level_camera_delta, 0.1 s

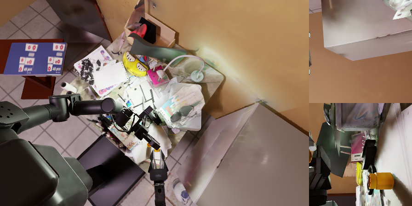R 14 760 -38, -6 19 98, -100 0 -6, 27. L 12 752 -4, 75 17 -64, 2 -97 -24, 41. Camera 892, 0 96 27, 100 0 0

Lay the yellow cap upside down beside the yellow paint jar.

R500500500500500500473 L500502494501500500501
